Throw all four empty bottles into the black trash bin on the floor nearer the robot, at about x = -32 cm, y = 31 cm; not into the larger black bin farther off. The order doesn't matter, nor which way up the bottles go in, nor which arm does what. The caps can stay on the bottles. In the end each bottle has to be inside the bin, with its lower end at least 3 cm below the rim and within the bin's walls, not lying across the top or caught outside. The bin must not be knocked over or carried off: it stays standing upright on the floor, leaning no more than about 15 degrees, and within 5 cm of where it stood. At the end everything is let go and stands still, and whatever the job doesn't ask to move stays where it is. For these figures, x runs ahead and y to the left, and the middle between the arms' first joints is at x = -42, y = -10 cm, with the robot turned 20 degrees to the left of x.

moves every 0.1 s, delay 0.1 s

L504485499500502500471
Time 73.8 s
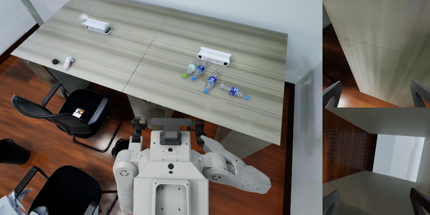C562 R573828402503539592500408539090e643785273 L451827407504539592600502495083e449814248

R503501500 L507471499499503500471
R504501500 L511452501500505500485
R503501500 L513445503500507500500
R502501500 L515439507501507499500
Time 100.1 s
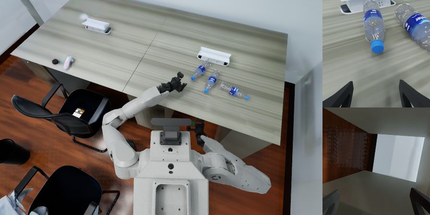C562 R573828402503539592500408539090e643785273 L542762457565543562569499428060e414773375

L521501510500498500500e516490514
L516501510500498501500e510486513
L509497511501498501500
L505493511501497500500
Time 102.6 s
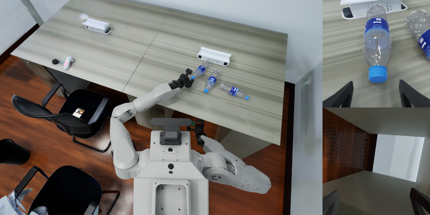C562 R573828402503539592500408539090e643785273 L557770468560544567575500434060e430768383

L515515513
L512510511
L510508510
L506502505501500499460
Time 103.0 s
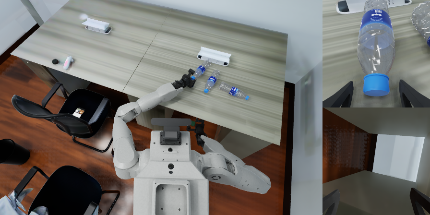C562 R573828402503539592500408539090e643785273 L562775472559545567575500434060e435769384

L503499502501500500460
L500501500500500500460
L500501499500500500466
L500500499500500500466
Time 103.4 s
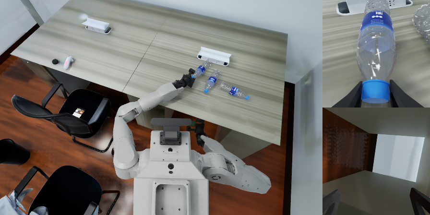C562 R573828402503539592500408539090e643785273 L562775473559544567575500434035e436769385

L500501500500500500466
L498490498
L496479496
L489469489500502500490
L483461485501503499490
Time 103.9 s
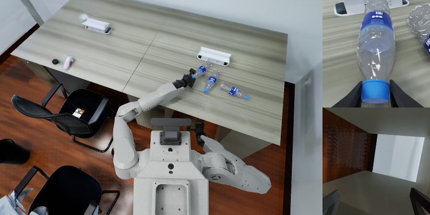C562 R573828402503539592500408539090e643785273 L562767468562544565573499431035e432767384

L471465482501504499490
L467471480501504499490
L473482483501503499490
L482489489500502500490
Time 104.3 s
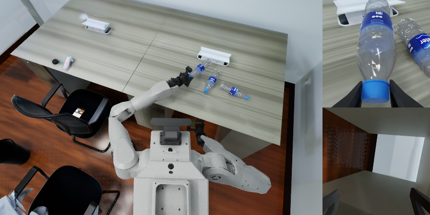C562 R573828402503539592500408539090e643785273 L552757462565543563570500428035e424764384

L489494492e482488499
L493495493500502499490e485486500
L494491495
L491492499
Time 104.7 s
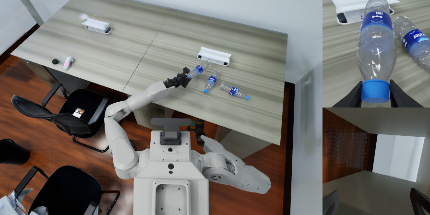C562 R573828402503539592500408539090e643785273 L550756458568543560567498426035e418761383

L492494498
L492495497500500500490e489490500
L494495496e488488500
L494494500
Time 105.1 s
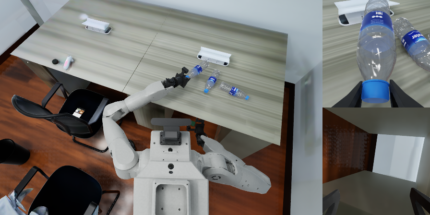C562 R573828402503539592500408539090e643785273 L547755458567543560567498426034e415759383

L497495501
L499498500
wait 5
L489498490500504499490
L479498479500507499490
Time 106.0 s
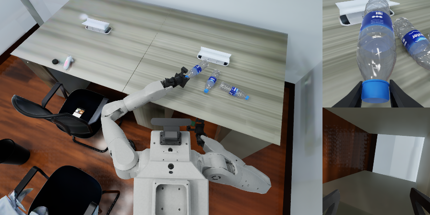C562 R573828402503539592500408539090e643785273 L547754456569542558565498424034e411757382

L476500485501504500490
L474501487501503500490
L474503481500505499490
L473503472499508498490
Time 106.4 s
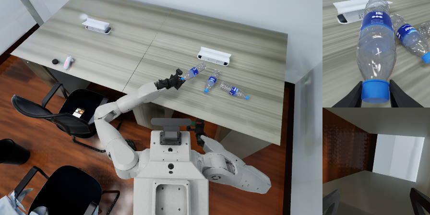C562 R573828402503539592500408539090e643785273 L538753448575541552558497419034e400755376

L477503485500504499490
L475504488500503500490
L474504482500505499490
L473503473500508498490
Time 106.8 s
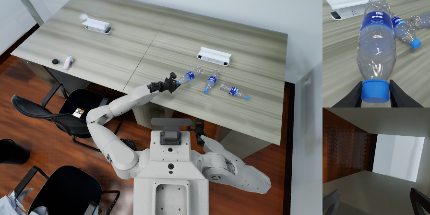C562 R573828402503539592500408539090e643785273 L529753440580539545551495414034e389754369

L476504485500504500490
L475506488500503500490
L474505482500505499490
L473506473499508498490
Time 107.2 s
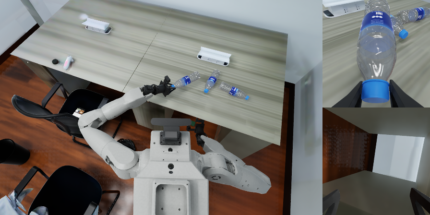C562 R573828402503539592500408539090e643785273 L519754430586537536541494409034e378751359

L476507484500504500490
L476508487500503500490e482500476
L476509480500506499490e481500472
L474513473498508498490
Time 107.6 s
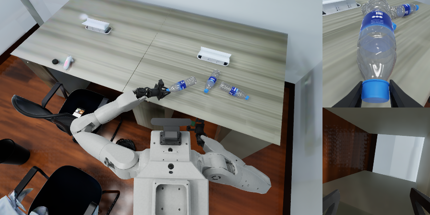C562 R573828402503539592500408539090e643785273 L511754424589535531535494406034e370749351

L478513483498504500490
L477510486499503500490
L476511480500506499490
L473513474499508499490
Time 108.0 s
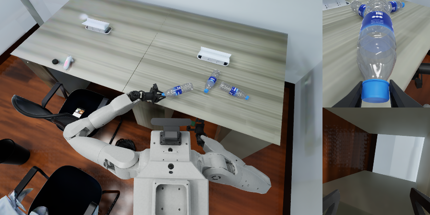C562 R573828402503539592500408539090e643785273 L502757416592533522526492404034e364746341

L477513485499504500490
L477511486500505501490
L475511481500508501490
L471513477500510501490
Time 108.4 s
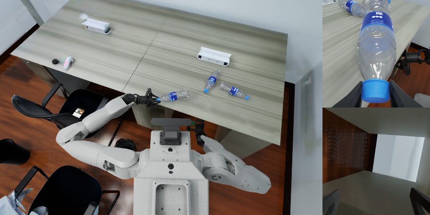C562 R573828402503539592500408539090e643785273 L493760408594533512515492401034e358742332

L477511487500505502490
L477512488503506504490
L474514483506510505490
L477514484505509505490
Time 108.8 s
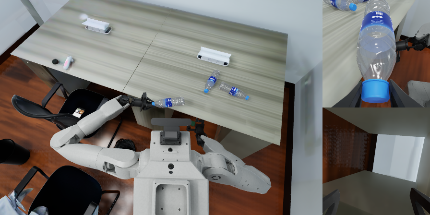C562 R573828402503539592500408539090e643785273 L484764401593536501502498400034e354738325

L474516486505508507490
L473517484508511508490
L480513488505508506490
L479514490503507506490
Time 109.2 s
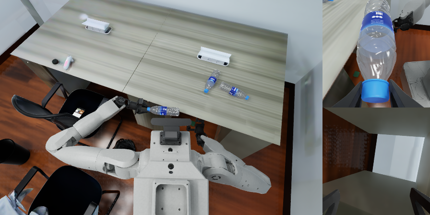C562 R573828402503539592500408539090e643785273 L473770394589545492487507401034e352735319

L476518485504510508490
L478518487503509508490
L476517490503507510490
L473520489504509512490
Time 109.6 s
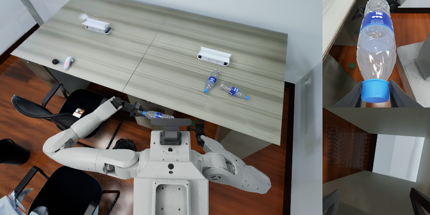C562 R573828402503539592500408539090e643785273 L466776390582554484475510404034e351733316

L479516491503507510490
L481515492503506510490
L477520490505508512490
L481516493504505510490
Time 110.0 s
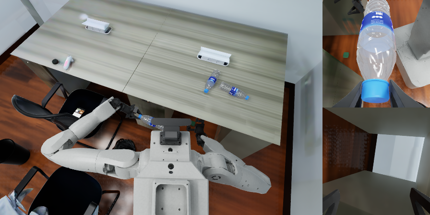C562 R573828402503539592500408539090e643785273 L455785386569570480461511409034e350731313

L482516490503504509490
L479520486505506511490
L480519487504506511490
L480518486502505510490
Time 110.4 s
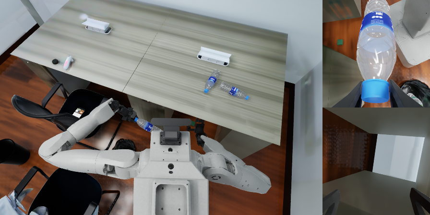C562 R573828402503539592500408539090e643785273 L447791383557580480453512413034e349729310

L477521485503505511490
L476523483503505511490
L475524483502505511490
L475524484502505512490
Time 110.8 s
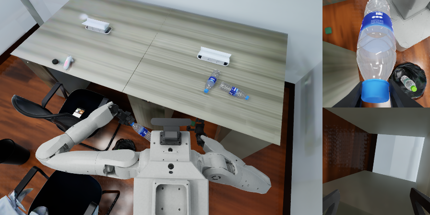C562 R573828402503539592500408539090e643785273 L439798378544588481446510416034e349727306

L476523484502505512490
L476525486502504512490
L476527488502504512490
L477527489502503512490
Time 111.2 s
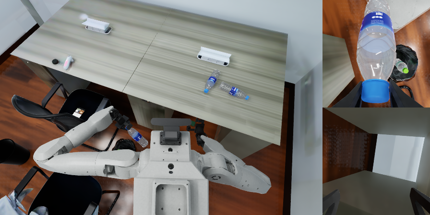C562 R573828402503539592500408539090e643785273 L429808374527595484439504421034e348726302

L478527493502501512490
L477528498503500512490
L476530500504500512490
L485520499502500507490
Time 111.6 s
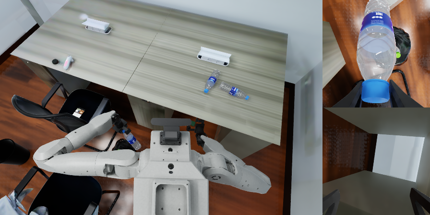C562 R573828402503539592500408539090e643785273 L419818373509599489438497422034e348726301

L485520500501500506490
L481524503503501509490
L476530505504501511490
L485523500501500507490
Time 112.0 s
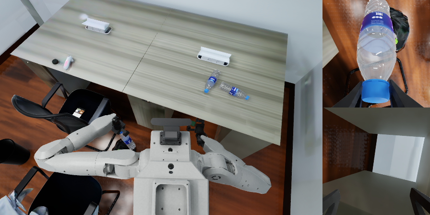C562 R573828402503539592500408539090e643785273 L410828374496600494438493422034e348728302

L487524501502500507490
L485529503504501509490
L484535501504502509490
L490526498501501506490
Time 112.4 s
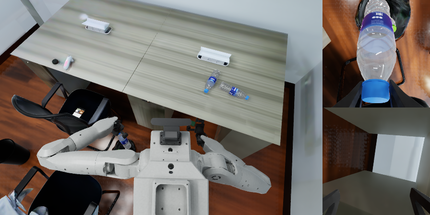C562 R573828402503539592500408539090e643785273 L403838375485599499438490422034e349732304

L495526497502500505490
L496532497505500506490
L498540493505500506490e505524503
L500530490502500504490e504520500
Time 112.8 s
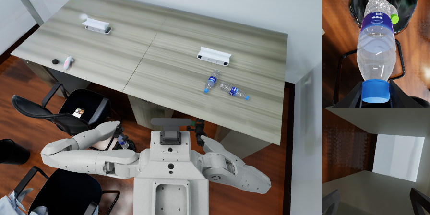C562 R573828402503539592500408539090e643785273 L401847375479598504438490422034e350736305

L500534492504499504490e505522500
L500545487505498505490e506527501
L502555481505497504490e507531501
L505545480502498502490e506525501
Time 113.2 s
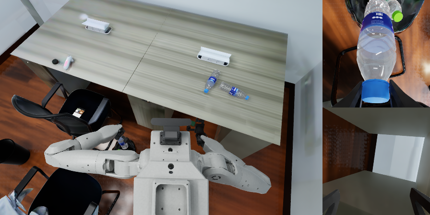C562 R573828402503539592500408539090e643785273 L400857374474596511441493420034e351742306

L506540486501499502490
L505537495503499502490
L507539498504499502490
L507528495
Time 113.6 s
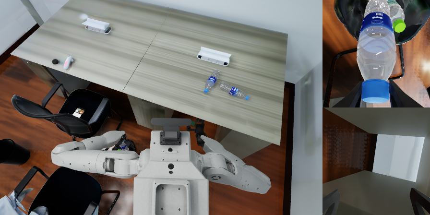C562 R573828402503539592500408539090e643785273 L402873371471595515442495419034e354752308

L507530493
L505532498501499501490
L503533500
L507530497501500500490
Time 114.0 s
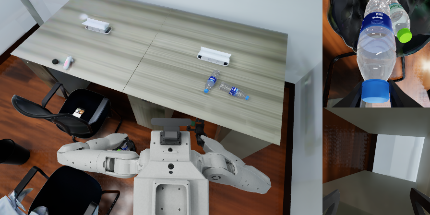C562 R573828402503539592500408539090e643785273 L401883371469594516444495418034e357759309

L506517496
L503513498
L502514500
L500515501
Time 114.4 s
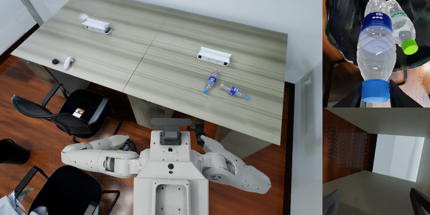C562 R573828402503539592500408539090e643785273 L403889371470594516443496418034e359764310

L504513500
L504511499
L503510498
L502511498500500501490e505510497
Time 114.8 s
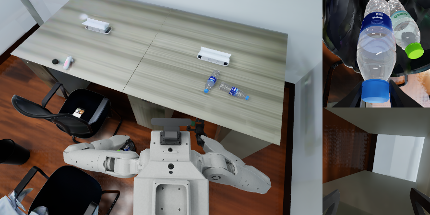C562 R573828402503539592500408539090e643785273 L404892372470594516443496418034e361766311

L502511498e505510497
L503510496
L503506497
L501503498
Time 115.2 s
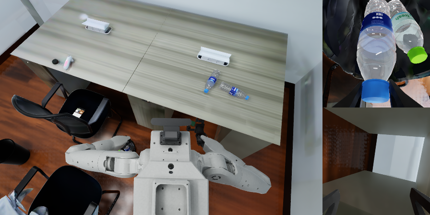C562 R573828402503539592500408539090e643785273 L404895372469594516443496418034e362769310

L501502498
L501502498
L501502498
L501502498
L501501499
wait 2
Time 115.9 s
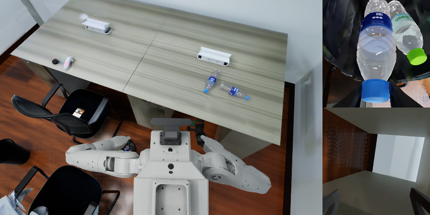C562 R573828402503539592500408539090e643785273 L404895371469594516443496418034e362769310

hold
R500500500500500500471 L500500500500500500528
R500500500500500500471 L500500500500500500528
R500500500500500500485 L500500500500500500524
L500500500500500500505
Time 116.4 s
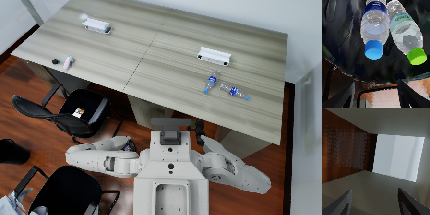C562 R573828402503539592500408539059e643785273 L404895371469594516443496418060e362769310

hold
hold
hold
L500485500500501499500
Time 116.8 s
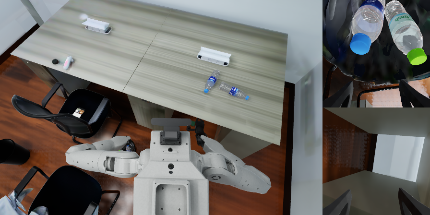C562 R573828402503539592500408539060e643785273 L404895371469594516443496418060e362768310

L501470500499502498500
L501474500
Re490509488 L493472505500500499500
Re487512485 L496467504499500498500
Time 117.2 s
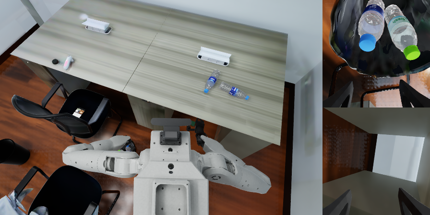C562 R574828402503539592499408539060e642786272 L406888370472595515441496419060e359763309

R498502498 L500459503498501496500
R496505497 L498470505
R502499501 L497471504499500498500
R504496503e487510486 L501467502497501497500
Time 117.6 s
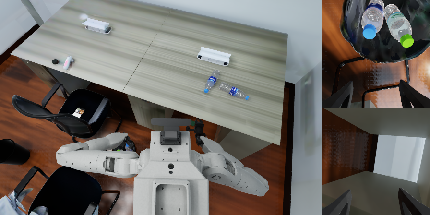C562 R573829402503539592500408539060e639788269 L406875370476596513440496420060e355754307

Re484513483 L505461502497501495500
R498503497 L500469507
R496505496 L499470505499500497500
R503498502 L502467500496501496500
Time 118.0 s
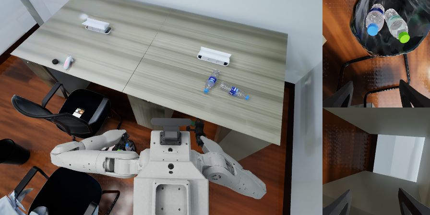C562 R572830401502540592501408540060e636791266 L409864371482598509439496421060e352747306

R505495504e487510488 L506460501496501495500
Re484512485 L501469507499500497500
R498503497 L502471505499500496500
R496506496 L507467500496500494500
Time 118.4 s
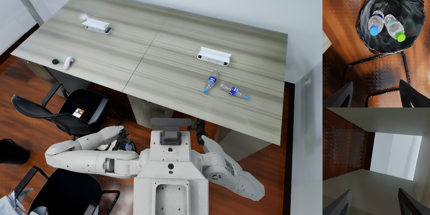C562 R572829401502539592500408539060e633792264 L412850370490599503437496422060e350739305

R502498502 L507461501495500494500
R504495504e488508491 L503469507499500496500
Re485510489 L504472506499500496500
R499502498 L509468501495500494500
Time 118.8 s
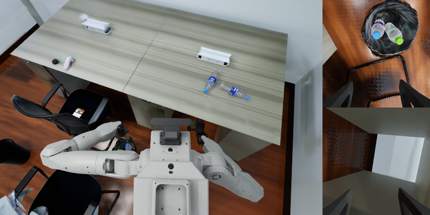C562 R575827403504537593499407537060e632793262 L414840371496600499437497422060e349733303

R497504497 L511462501495500492500
L506470508499500495500
R497498496501499502500e488505487 L505473504497499495500
R488501488500498506500e485505480 L511469501495499493500
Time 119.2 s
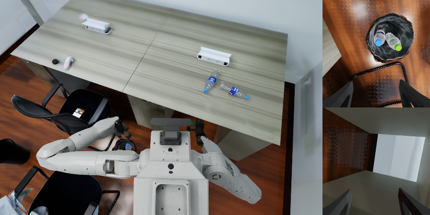C562 R573828402501538592501408538060e628795258 L419827370507599490437496422060e348729303

R483505481499498509500 L513463504495500491500
R485505485499498506500 L507471507498500495500
R485500484499497507500 L509474506498499494500
R479496480499496510500 L515471505496499491500
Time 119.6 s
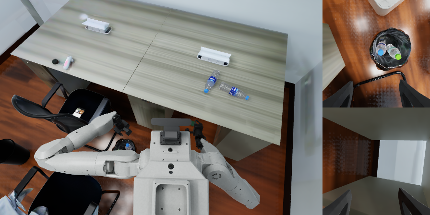C562 R567829396495539592509409539060e625795253 L424817371515598485437498422060e348727303

R475496474499495511500 L518466507495498489500
R484501481499496507500 L509476509499499494500
R485496483497497508500 L513481510499498493500
R481489481495497511500 L520478512498496489500
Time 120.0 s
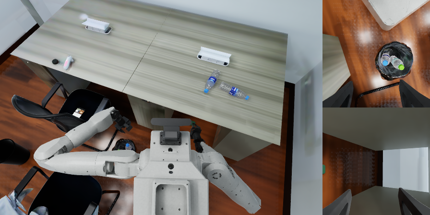C562 R559829388484540590517411542060e624792247 L430807373527594480439501421060e348726304

R479486479496496511500 L523475514498495488500
R480487480495495511500 L524475517499495488500
R482486481495494511500 L527477516498494487500
R485484485496494510500 L525479516498494488500
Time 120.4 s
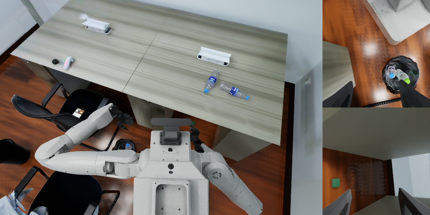C562 R551823381471542586529418550060e625789243 L440798377545586478446507416060e349728306

R481471484496491511500e514486499 L528475517497494487500
R477459482494489513500e519484504 L532470519495493485500
R483453488497491510500 L529473517495493486500
R489459492498493507500 L522479514496494489500e504516509
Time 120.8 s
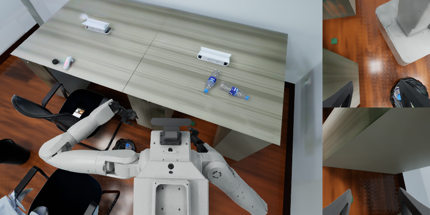C562 R543808375454541579535427559060e629785243 L452788383563574477456510411060e350732311

R492464494497494506500 L518483511496494490500e503514506
R494475495498496504500 L515488507496495492500e503512504
R499473500499497504500 L517492505495495491500
R502468503498495505500e511496512 L518490506495494490500
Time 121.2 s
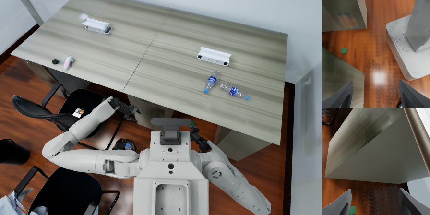C562 R540797373446541574537433564060e633783245 L457782386572566479463510408060e351736313

R504461507499495505500e512496516 L518485510496493490500
R501472504499496503500 L512488508498495493500
R504474508499497503500 L514488508498494494500
R508471511497497505500 L518486511498492493500
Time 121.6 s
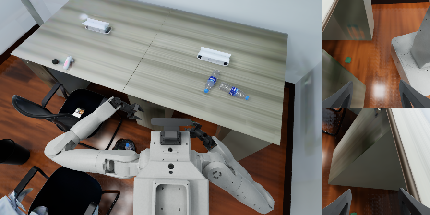C562 R542786374438540568536438570060e637782251 L463778390580557483473509404060e352739315

R512464516498498505500 L521484512498492491500
R508474511499499504500 L515489507498495494500
R513481512498501504500 L514490507497494495500
R521483515495502506500 L516488511497492494500
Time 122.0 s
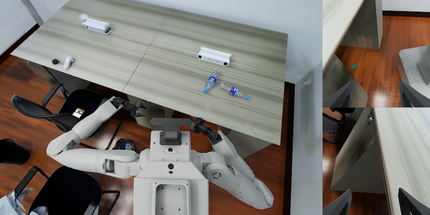C562 R545775379434538565539444573060e638784256 L470773394587549490485507401060e353741317

R528479521496504507500 L519486513497491494500
R521486516498503505500 L514491508497494496500
R521490513497502504500 L514491507497494496500
R527491514495502504500 L514489511496491495500
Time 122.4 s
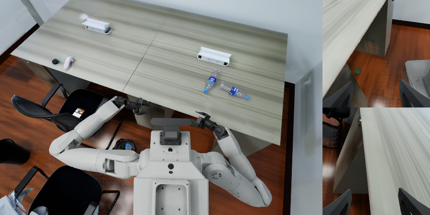C562 R554769384432536564545452575060e637786259 L476770399590543498497503400060e354744319

R535489520495504504500 L517488511495490495500
R525493515497503503500 L513492507496494496500
R524494512497502503500 L514492507497494496500
R530494511495502503500 L516491511497491496500
